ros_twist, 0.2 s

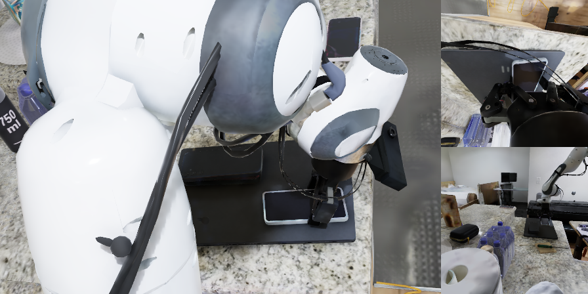R 433 -138 27, 2 37 -93, -100 5 0, 73. Camera -144 -184 789, 69 21 -69, 6 -97 -24

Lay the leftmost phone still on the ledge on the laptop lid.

twist: {linear: {x: 0.000, y: -0.002, z: 0.000}, angular: {x: 0.00, y: 0.01, z: -0.02}}
gripper: {position: 0.033}
